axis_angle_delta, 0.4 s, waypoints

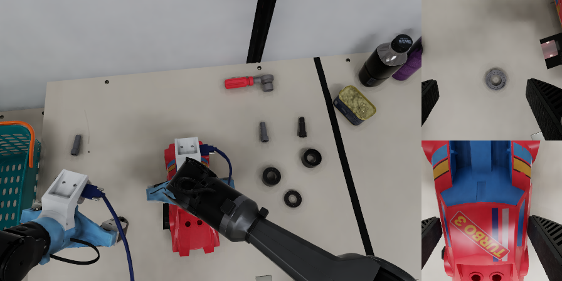R 282 -6 76, 14 7 -99, 0 -100 -7, 94. L 249 190 114, 27 -11 -96, -36 -93 1, 95. Camera 169 -44 723, 33 -3 -94, -11 -99 -1

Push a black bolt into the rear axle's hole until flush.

right position: -0.7 -0.3 -1.3; rotation: -0.48 0.87 -0.11 2.5; gripper: 5.4
left position: 0.1 0.1 -0.1; rotation: 0.90 0.40 -0.19 0.3; gripper: 9.6
